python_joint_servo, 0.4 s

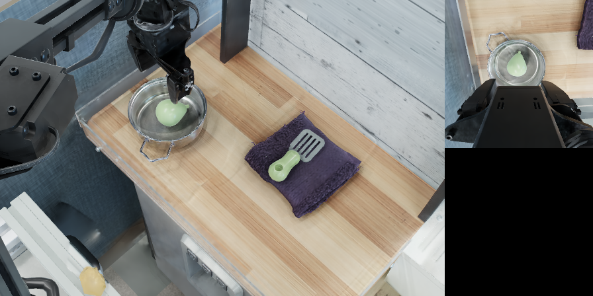R joints 31 8 18 -1 63 33, 268 162 102, 0 0 -100, -4 -100 0, 55. Camera 42 -176 614, 35 37 -86, 73 -69 0
arm.servo_j([0.541, 0.143, 0.311, -0.012, 1.091, 0.578])
arm.gripper.move(0.055)

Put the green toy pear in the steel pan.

finish()
